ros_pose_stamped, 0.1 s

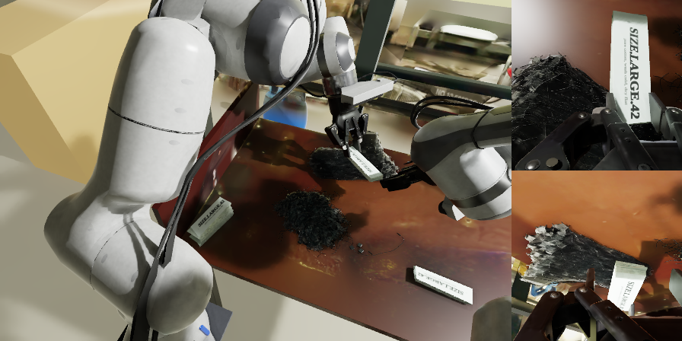R 483 -112 125, 34 45 -83, -79 61 0, 72. L 566 3 101, -35 -42 -84, -79 61 2, 35. Camera -119 12 731, 61 25 -75, 37 -93 -1
right_pose: {position: {x: 0.4834, y: -0.1119, z: 0.1246}, orientation: {x: -0.423, y: 0.858, z: 0.131, w: 0.262}}
right_gripper: {position: 0.0721}
left_pose: {position: {x: 0.5665, y: 0.0025, z: 0.1010}, orientation: {x: 0.426, y: -0.859, z: 0.116, w: 0.261}}
left_gripper: {position: 0.0353}

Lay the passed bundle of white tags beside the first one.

right_pose: {position: {x: 0.4834, y: -0.1119, z: 0.1245}, orientation: {x: -0.422, y: 0.858, z: 0.131, w: 0.262}}
right_gripper: {position: 0.0720}
left_pose: {position: {x: 0.5618, y: -0.0124, z: 0.1023}, orientation: {x: 0.442, y: -0.852, z: 0.111, w: 0.258}}
left_gripper: {position: 0.0000}
